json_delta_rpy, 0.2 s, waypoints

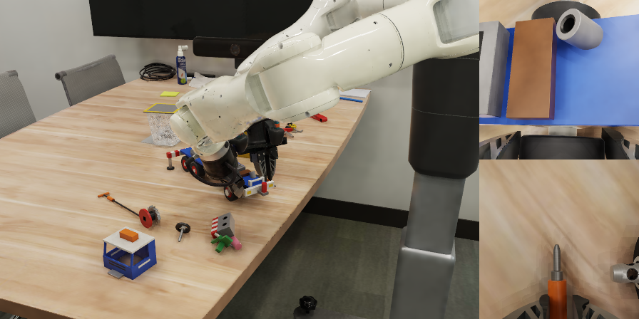R 386 -30 16, -21 15 -97, 58 82 0, 9. L 436 90 29, -9 -51 -86, -82 53 -23, 46. Camera 47 1043 529, 33 -86 -38, -93 -36 -1

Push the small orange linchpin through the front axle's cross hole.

{"right": {"position": {"x": -0.8, "y": -0.2, "z": -2.0}, "rotation": {"roll": 0.0, "pitch": 0.0, "yaw": 0.1}, "grip": 0.00}, "left": {"position": {"x": 0.2, "y": 0.0, "z": 0.1}, "rotation": {"roll": 0.1, "pitch": 0.0, "yaw": 0.1}, "grip": 0.38}}
